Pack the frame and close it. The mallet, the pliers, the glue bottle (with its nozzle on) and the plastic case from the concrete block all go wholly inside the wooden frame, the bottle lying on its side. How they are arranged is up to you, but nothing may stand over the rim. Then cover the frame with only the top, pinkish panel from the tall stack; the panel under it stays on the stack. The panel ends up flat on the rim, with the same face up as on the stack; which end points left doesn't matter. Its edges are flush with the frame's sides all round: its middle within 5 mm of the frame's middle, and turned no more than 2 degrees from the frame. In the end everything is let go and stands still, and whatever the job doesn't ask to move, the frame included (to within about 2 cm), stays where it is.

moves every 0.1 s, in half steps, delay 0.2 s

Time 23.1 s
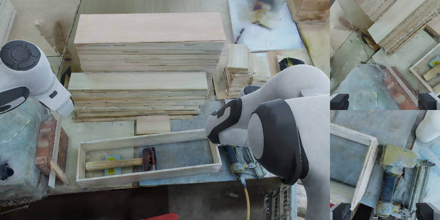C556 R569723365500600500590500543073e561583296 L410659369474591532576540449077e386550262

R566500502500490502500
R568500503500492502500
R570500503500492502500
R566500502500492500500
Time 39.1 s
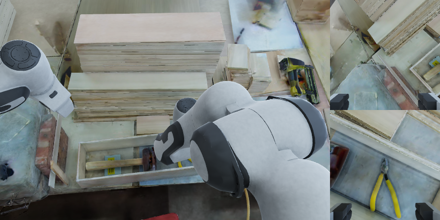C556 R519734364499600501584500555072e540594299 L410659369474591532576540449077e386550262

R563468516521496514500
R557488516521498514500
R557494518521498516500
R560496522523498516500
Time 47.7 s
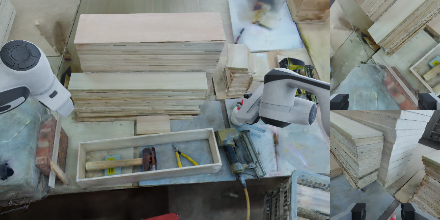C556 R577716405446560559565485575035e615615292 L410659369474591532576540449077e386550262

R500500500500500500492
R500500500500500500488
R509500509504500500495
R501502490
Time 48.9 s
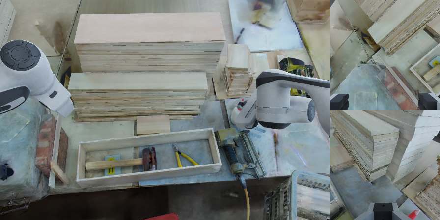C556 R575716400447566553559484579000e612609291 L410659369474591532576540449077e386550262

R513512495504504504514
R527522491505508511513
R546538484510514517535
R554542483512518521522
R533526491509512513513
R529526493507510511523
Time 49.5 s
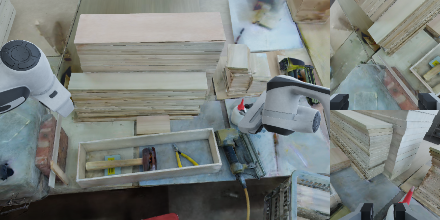C556 R581721397446559559566487574029e620616287 L410659369474591532576540449077e386550262

R526524497507512513523
R535532493509514513514
R531536493509512513516
R511524507505508509516
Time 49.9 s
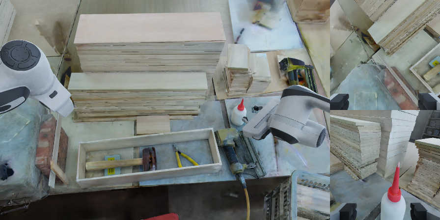C556 R588726395446551567574490567060e627628281 L410659369474591532576540449077e386550262

R502522516503506506511
R503522512502504504500
R507518507502504504500
R501512508
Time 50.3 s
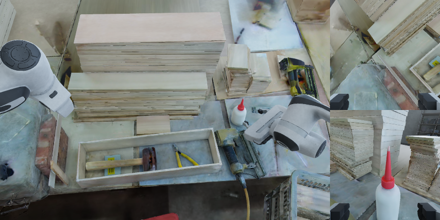C556 R591731396447545572578493562077e630637276 L410659369474591532576540449077e386550262

R495512510
R491512513e484498523
R493512513500502500500e484496525
R497508510
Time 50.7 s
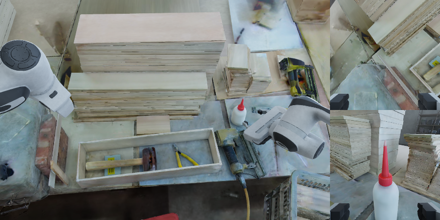C556 R591733397447543573579494561077e629640277 L410659369474591532576540449077e386550262

R499506506
R500506500
R500504500
hold
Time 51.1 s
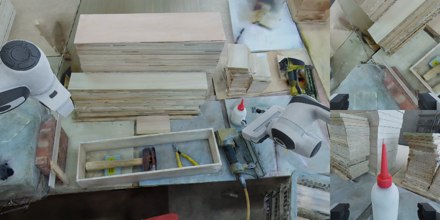C556 R591734399448543573579493560077e627639280 L410659369474591532576540449077e386550262

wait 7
R488514519502500500500
R479528534504500500500
R481526532
R485518527
R492506523e475492530
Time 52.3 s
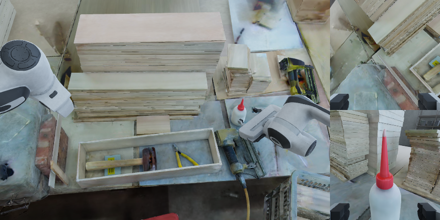C556 R588738403447542574579493561077e624642283 L410659369474591532576540449077e386550262

R486510525e469494533
R484514523
R490508517
R499506506
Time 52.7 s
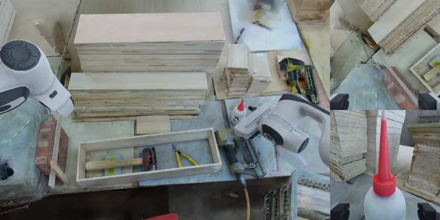C556 R585740407447542574579493561077e619644288 L410659369474591532576540449077e386550262

R497504506e486490515
R495504510e480488520
R492504515
R491506513
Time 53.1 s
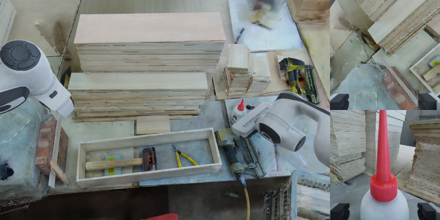C556 R584742409447542574579493560077e616644291 L410659369474591532576540449077e386550262

R495508508
R500504502502500500493e489494509
R502500502502500500493e491490507
R500498500500500500486
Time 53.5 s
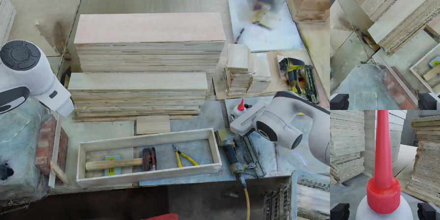C556 R582743411448542574579492560073e613644294 L410659369474591532576540449077e386550262

R500500500498500500486
R500500498498500500486
R500500498500500498486
R500500498500500498493
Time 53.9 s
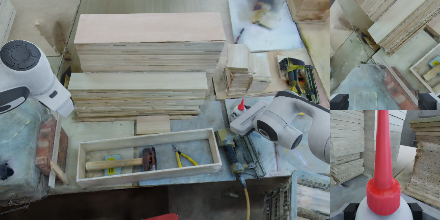C556 R582743412447541574579493560053e612643295 L410659369474591532576540449077e386550262

R500500498500500500486
R502500498500500500493
R500500498500500500493
R500500500500500500493
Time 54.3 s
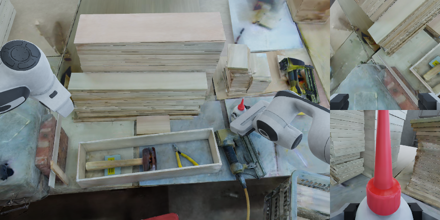C556 R582743412448542574579492560053e612643295 L410659369474591532576540449077e386550262

hold
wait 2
R502476496498496496490
R505450492497494494490
R509412489493490489490
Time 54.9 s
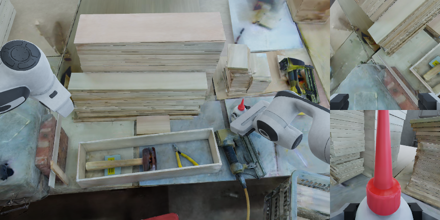C556 R582743411448542574579492561053e612641294 L410659369474591532576540449077e386550262

R510396485493488487490
R497404468490484483490
R486414456488480479490
R471446445484478476490
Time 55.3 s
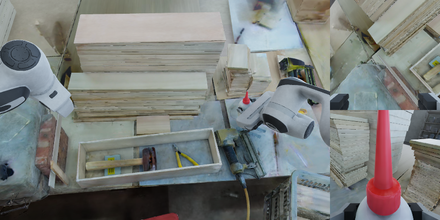C556 R584726409447550568574487567052e614625294 L410659369474591532576540449077e386550262

R461466446484478474490
R471492465489486485490
R471496465491488485490
R472496457492482481490
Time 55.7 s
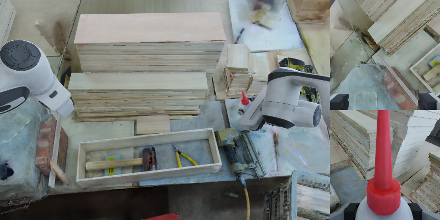C556 R578716398447565555560483578052e609604292 L410659369474591532576540449077e386550262

R470494459490486483490
R463490464490486483490
R466494458490482479490
R474500457489486485490
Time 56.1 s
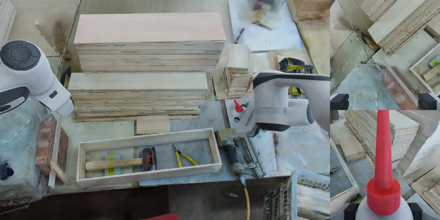C556 R573716390451574546550481585052e602596293 L410659369474591532576540449077e386550262

R465492466490486481490
R459494468490482477490
R465500466490488483490
R456496476492488483490
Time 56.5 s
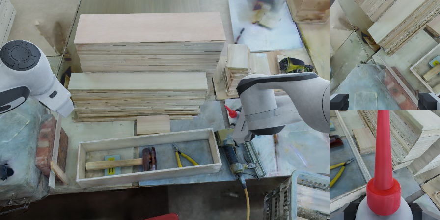C556 R567716382457583535536481591052e592589294 L410659369474591532576540449077e386550262

R456500474490482481490
R464502474490486483490
R447494485492488481490
R449500485490484479490
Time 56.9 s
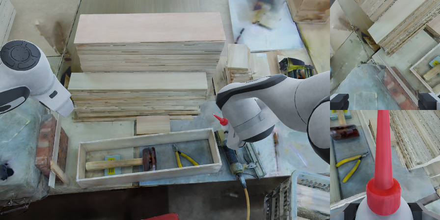C556 R558716375465590524523483596052e579584295 L410659369474591532576540449077e386550262

R457504484490486483490
R445500489492486483490
R449502489490484481490
R457504488488488481490
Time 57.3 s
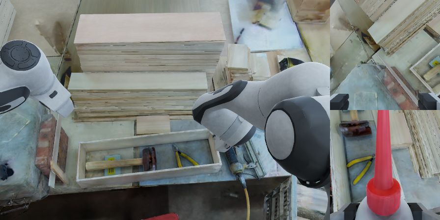C556 R547717372475596516511487599052e563581294 L410659369474591532576540449077e386550262

R440500492492486481490
R445502489490482479490
R457504490490488481490
R456524494493490485490
